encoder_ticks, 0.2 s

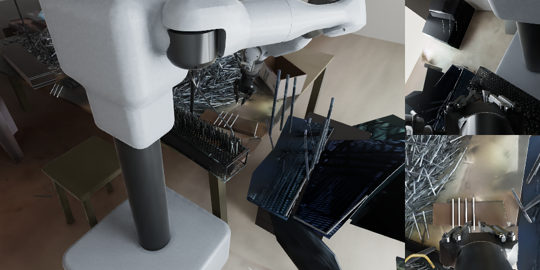R joints 30 58 -92 92 146 -27 34, 488 -57 651, 13 24 -96, 20 -96 -21, 16. L joints -29 -33 67 -133 -14 5 51, 258 -16 843, -6 -57 -82, -47 74 -48, 15. Camera -432 -549 1324, 63 46 -63, 60 -80 0
2386,2704,1004,3095,3710,1737,2437,16,1721,1676,2810,532,1893,2104,2626,15

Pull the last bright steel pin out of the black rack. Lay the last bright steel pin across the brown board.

done
